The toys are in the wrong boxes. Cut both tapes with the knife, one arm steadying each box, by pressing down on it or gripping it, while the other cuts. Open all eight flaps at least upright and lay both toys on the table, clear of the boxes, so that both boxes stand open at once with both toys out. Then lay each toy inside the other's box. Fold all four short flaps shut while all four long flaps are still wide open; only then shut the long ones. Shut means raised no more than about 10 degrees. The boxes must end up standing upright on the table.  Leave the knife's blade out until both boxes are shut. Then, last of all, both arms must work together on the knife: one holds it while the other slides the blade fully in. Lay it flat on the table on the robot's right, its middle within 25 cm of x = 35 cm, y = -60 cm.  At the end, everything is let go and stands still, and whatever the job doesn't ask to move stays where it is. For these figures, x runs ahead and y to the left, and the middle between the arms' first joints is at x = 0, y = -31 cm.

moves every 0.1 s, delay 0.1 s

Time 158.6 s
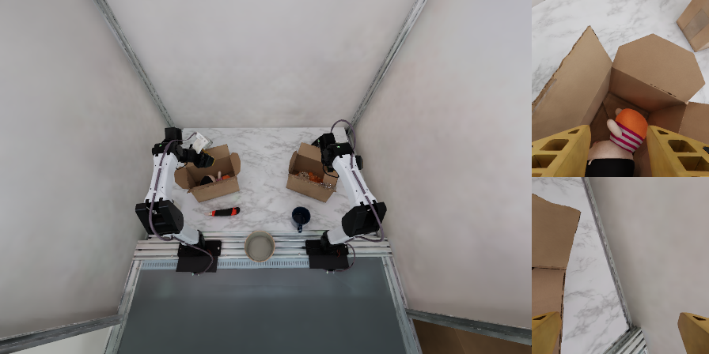C560 R597687374570567525571435474087 L442689386558570541568486428040

R470515502502507502500 L501508495497497500500
R475515499502507500500 L500514498
R475517497502507499500 L498520502500498501500
R470521498501505499500 L498525504
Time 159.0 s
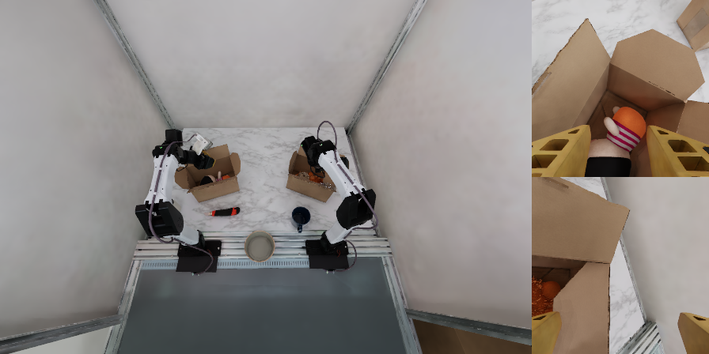C560 R585693376570567524571436472087 L442691385558571541569484430040

R479516498501504499500 L498519504
R494518498500503498500 L498522505
R506521498499502498500 L498528504
R516526500498500497500 L498538502
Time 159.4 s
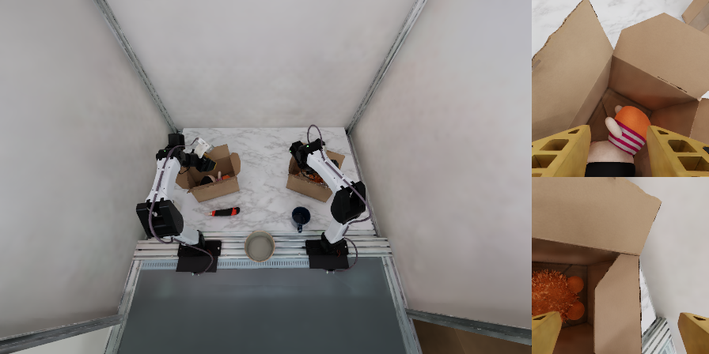C560 R578699377571566523570435470087 L442697385558571541570484430040

R522528504 L498540502
R527524505500500499500 L498538502500499501500
R531519504500500499500 L498538501499498501500
R526506500 L498536500497498501500
